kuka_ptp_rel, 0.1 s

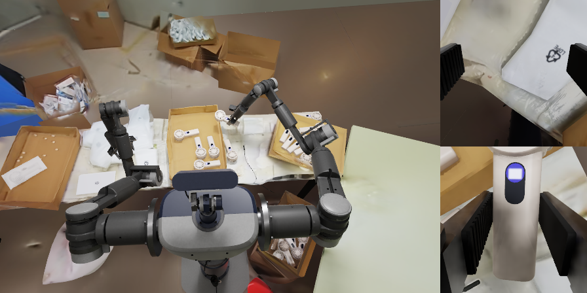R joints -26 78 46 -58 58 88 -33, 644 -122 123, 17 33 -93, 90 -44 0, 34. L joints -129 -105 89 -104 23 145 -31, 448 421 142, -6 3 -100, 65 -76 -6, 74. Camera -193 -22 1318, 49 -3 -87, -4 -100 0

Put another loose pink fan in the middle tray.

R: PTP_REL {A1 0.26, A2 3.84, A3 0.75, A4 2.89, A5 -3.28, A6 -1.47, A7 3.30}
R: GRIP(0.0)
